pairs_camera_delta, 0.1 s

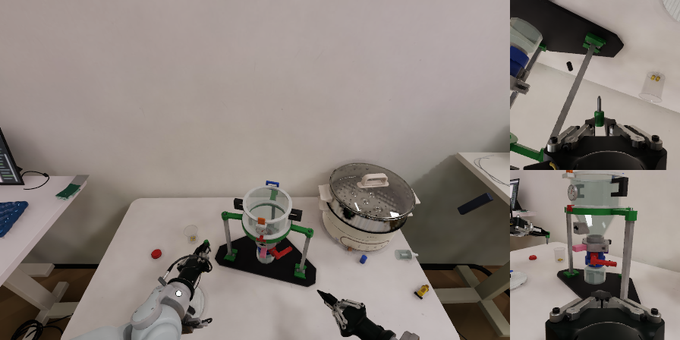R 180 342 671, -61 -28 74, 77 -41 48, 0. L -157 238 763, 15 -34 93, -93 28 25, 14. Camera 833, -1 -76 -65

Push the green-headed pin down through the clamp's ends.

R: position x=+0 y=+0 z=+0 rotation rx=+0.0 ry=+0.0 rz=-0.1 | L: position x=+24 y=-14 z=-1 rotation rx=+5.9 ry=+2.0 rz=+3.5 grip=-14
